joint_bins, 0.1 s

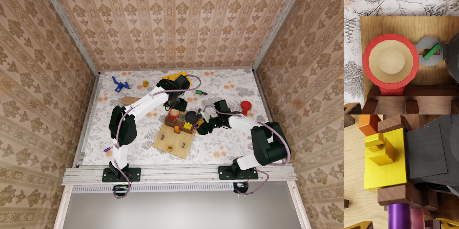R joints 17 84 38 -20 -46 -29, 238 -110 75, 6 76 -64, 84 -38 -38, 40. L joints -44 115 106 -65 -5 -22, 333 7 154, 25 -13 -96, -37 -93 3, 62. Camera -169 16 958, 49 2 -87, -1 -100 -3

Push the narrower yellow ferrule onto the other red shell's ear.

124 127 133 118 127 122 112 135 122 117 141 131 133 169
